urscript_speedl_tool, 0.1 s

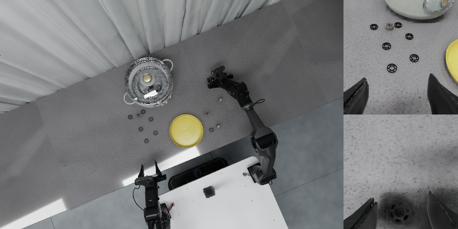R 230 1166 279, -36 82 44, 89 15 44, 49. L -106 1038 -175, -15 56 82, 98 -1 18, 57. Camera 1185, 0 100 7, 100 0 0

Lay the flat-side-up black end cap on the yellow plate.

speedl(in_tool([-0.012, -0.001, 0.010, 0.02, -0.04, -0.01]), a=5) # right
rq_move(133) # right
speedl(in_tool([0.008, 0.053, 0.270, -0.10, -0.71, 0.12]), a=5) # left
rq_move(141) # left
